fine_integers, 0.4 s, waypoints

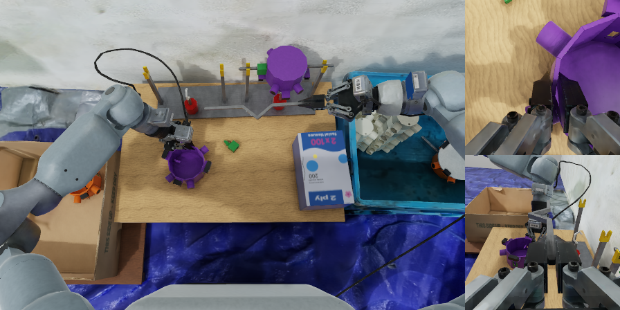R 471 -152 492, 6 97 -24, 99 -4 9, 7. L 456 140 207, -8 -46 -88, -99 17 0, 7. Camera 143 1 1184, 28 1 -96, 0 -100 -2
47066,-15177,49201,-13850,-14350,-11849,708,45563,13968,20746,17627,-20915,4390,668

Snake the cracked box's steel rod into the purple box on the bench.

47073,-15186,49191,-13825,-14352,-11844,0,45410,13891,20737,17611,-20925,4375,2242
